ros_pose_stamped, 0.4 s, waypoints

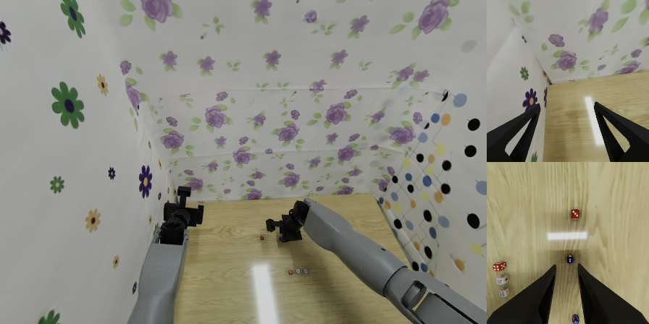R 563 -109 41, -2 25 -97, 100 5 -1, 35. L 605 275 209, 79 6 -60, -4 -99 -14, 89. Base. Camera 156 60 930, 69 0 -73, 0 -100 0
right_pose: {position: {x: 0.5629, y: -0.1089, z: 0.0406}, orientation: {x: -0.685, y: -0.718, z: -0.084, w: 0.094}}
right_gripper: {position: 0.0352}
left_pose: {position: {x: 0.6050, y: 0.2747, z: 0.2088}, orientation: {x: -0.895, y: 0.046, z: -0.441, w: 0.054}}
left_gripper: {position: 0.0889}
base: {forward: 0.0000, left: 0.0000, turn_left: 0.000}

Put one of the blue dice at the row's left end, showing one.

right_pose: {position: {x: 0.5639, y: -0.1070, z: 0.0418}, orientation: {x: -0.688, y: -0.724, z: 0.034, w: -0.031}}
right_gripper: {position: 0.0359}
base: {forward: -0.0002, left: 0.0000, turn_left: 0.000}
